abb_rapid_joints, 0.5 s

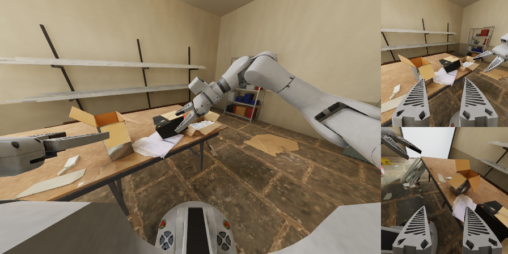R joints -12 -45 -50 -114 39 -51 61, 229 92 358, 6 77 -64, 97 11 23, 119. L joints 136 11 -137 -167 -140 68 5, 19 335 407, 94 0 -35, 0 -100 0, 119. Base. Camera -242 24 566, 89 1 -45, 1 -100 0
T_ROB_R: MoveAbsJ [-11.6,-44.7,-49.8,-114.3,39.0,-50.6,61.3], vmax, fine, tool0;
T_ROB_R: g_MoveTo 119.1;
T_ROB_L: MoveAbsJ [135.7,11.0,-136.5,-167.0,-140.1,68.2,4.9], vmax, fine, tool0;
T_ROB_L: g_MoveTo 118.6;
Set_base [0.0,0.0,0.0];

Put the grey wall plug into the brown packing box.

T_ROB_R: MoveAbsJ [2.7,-48.5,-70.7,-108.0,27.1,-48.7,69.3], vmax, fine, tool0;
T_ROB_R: g_MoveTo 119.0;
